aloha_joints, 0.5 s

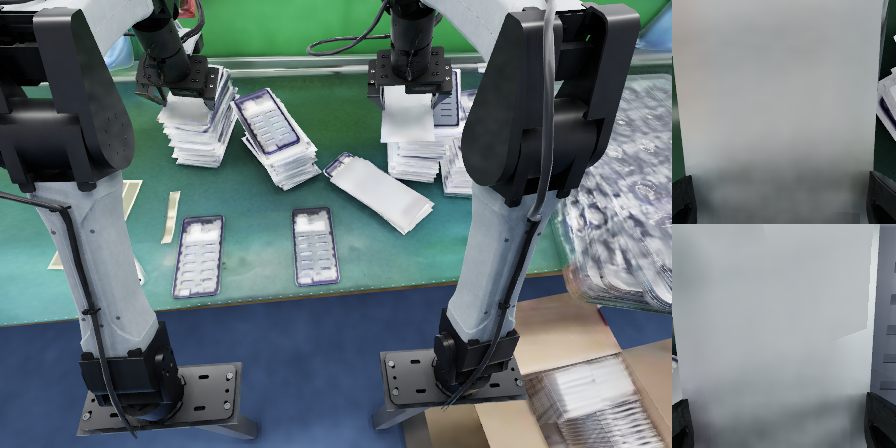R joints 9 112 108 -74 14 17, 419 -186 174, 24 -21 -95, -18 -97 16, 84. L joints -1 123 114 -64 -4 4, 489 214 129, 30 6 -95, -5 -100 -8, 84. Camera -91 -5 562, 55 -8 -83, -8 -100 4
[-0.012, 2.154, 1.995, -1.111, -0.066, 0.061, 0.85, 0.160, 1.954, 1.887, -1.290, 0.248, 0.295, 0.85]

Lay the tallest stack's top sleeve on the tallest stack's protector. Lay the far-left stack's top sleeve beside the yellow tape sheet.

[0.094, 2.027, 1.957, -1.168, -0.036, 0.162, 0.80, 0.316, 1.814, 1.751, -1.301, 0.250, 0.432, 0.80]
